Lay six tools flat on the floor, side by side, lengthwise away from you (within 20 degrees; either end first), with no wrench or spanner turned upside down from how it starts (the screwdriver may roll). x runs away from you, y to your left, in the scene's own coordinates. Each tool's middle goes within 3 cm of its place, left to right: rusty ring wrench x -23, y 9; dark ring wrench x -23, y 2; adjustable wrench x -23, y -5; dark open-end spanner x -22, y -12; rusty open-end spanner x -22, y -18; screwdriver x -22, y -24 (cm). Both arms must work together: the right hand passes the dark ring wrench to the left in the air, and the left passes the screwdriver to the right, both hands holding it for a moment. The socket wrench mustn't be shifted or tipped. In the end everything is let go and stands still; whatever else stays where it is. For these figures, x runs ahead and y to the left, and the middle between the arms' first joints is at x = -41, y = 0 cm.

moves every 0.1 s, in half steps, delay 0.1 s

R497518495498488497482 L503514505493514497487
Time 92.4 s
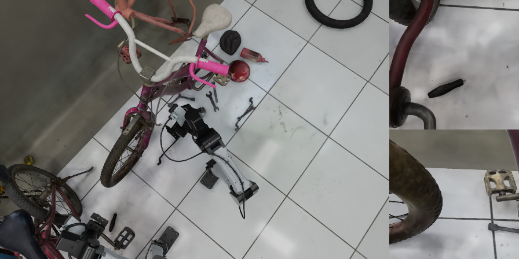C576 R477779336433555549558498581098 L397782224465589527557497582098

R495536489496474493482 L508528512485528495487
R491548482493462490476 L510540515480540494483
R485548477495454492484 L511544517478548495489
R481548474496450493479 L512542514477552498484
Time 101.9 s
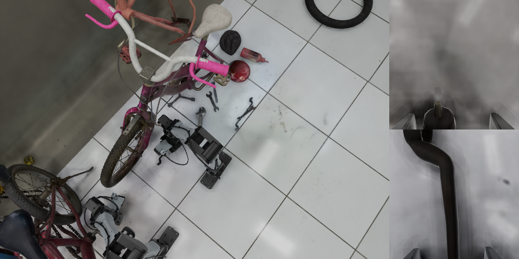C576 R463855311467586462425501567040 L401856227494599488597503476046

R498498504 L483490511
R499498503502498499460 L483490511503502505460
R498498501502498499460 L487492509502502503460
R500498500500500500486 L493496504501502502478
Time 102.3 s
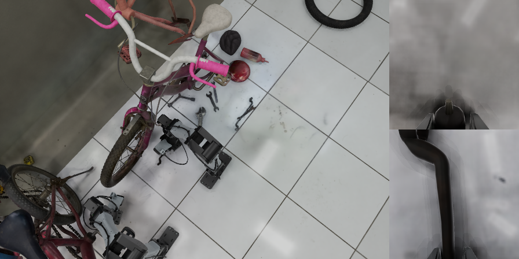C576 R463855312467587463425501566011 L400855227493599489597504476020

R500500500500500500494 L495498503500502500483
R500500500500500500494 L498498501500502500482
R500500500500500500494 L498498501500500500483
hold
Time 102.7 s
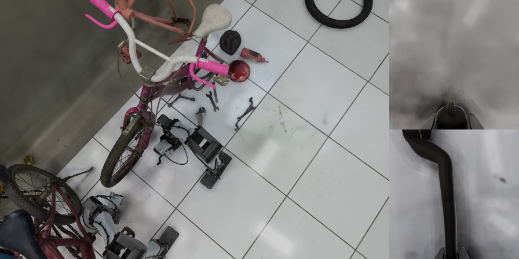C576 R463855311468587462425501566007 L399855228493599489597505475018

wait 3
R502476503 L500484500
R507454507 L500470500
R507438522 L499458503
R505426537508500512494 L499450506
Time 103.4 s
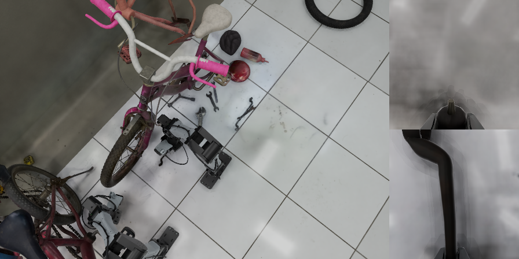C576 R466853310473587459425507565007 L399853228494599488597503475018

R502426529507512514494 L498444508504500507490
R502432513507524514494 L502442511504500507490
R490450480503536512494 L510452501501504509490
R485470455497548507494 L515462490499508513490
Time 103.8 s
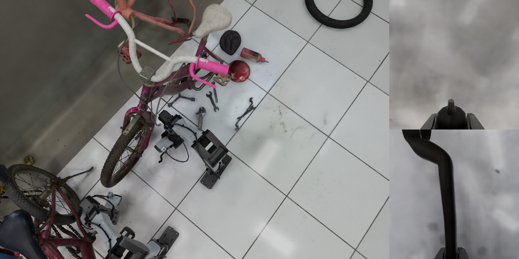C576 R467844313468588464427501569007 L399846228494599488597503475012

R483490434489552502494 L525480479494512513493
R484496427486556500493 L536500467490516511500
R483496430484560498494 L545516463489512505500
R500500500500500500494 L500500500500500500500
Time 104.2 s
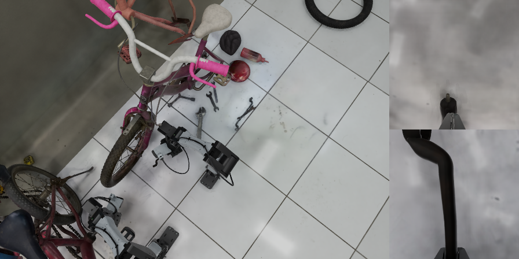C576 R463842303458586473442497581007 L402842225487598487596509472000

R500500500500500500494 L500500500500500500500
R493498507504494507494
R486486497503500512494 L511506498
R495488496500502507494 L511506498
